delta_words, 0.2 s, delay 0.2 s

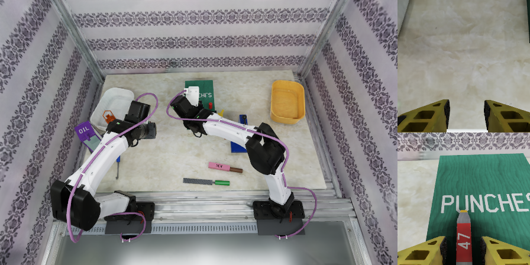R -44 784 591, -1 50 86, 100 1 0, 30. L -230 787 456, 0 86 52, 100 0 1, 31. Camera 957, -2 87 49, 100 2 0

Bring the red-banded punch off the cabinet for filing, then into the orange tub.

R right 0 tipaway 0 close 30 L right 0 tipaway 0 open 1
